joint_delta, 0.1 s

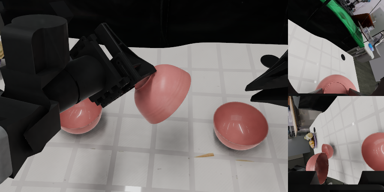R joints -7 90 72 -41 -48 36, 343 -146 199, 44 70 -57, -24 -52 -82, 22. L joints -17 80 54 5 16 -47, 378 48 208, 77 -53 -35, -11 -65 75, 51. Camera 53 40 544, 65 1 -76, -2 -100 -3

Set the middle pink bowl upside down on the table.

R486537560437577329503 L474519543469458650486
